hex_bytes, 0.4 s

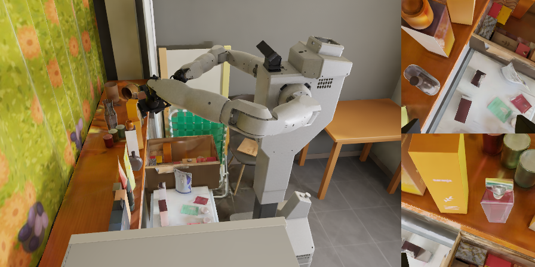R -250 808 1465, -68 64 -36, -47 0 88, 86. L -238 705 1191, -26 87 42, 84 -1 54, 63. Base. Head 0 41. Camera 1373, 0 56 83, 100 0 0

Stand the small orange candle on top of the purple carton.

done
